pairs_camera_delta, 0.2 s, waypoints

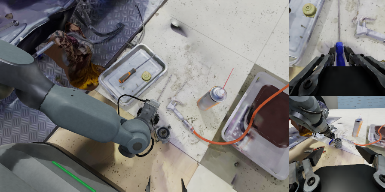R 70 263 518, 7 -74 67, 100 8 -1, 101. L 38 66 749, 22 -17 96, 89 45 -13, 25. Camera 750, 1 -29 -96

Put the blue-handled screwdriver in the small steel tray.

R: rotation rx=-0.1 ry=+0.0 rz=-0.1 | L: position x=+0 y=+0 z=+0 rotation rx=+0.0 ry=+0.0 rz=+0.1 grip=-25
